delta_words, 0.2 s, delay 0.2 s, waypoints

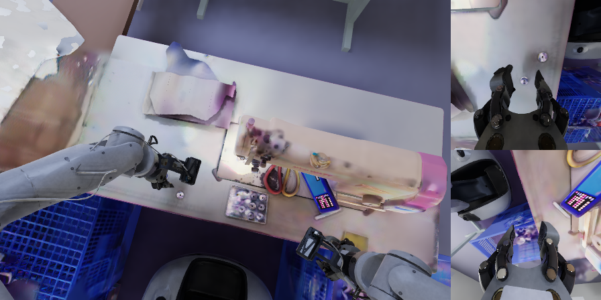R 297 784 -85, -18 98 11, 54 1 84, 49. L -117 866 125, 34 94 -9, -25 0 -97, 41. Camera 916, 5 97 24, 100 -5 0

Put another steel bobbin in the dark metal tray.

R left 1 away 1 tipaway 0 open 1 L left 28 down 9 away 14 ccw 1 open 1
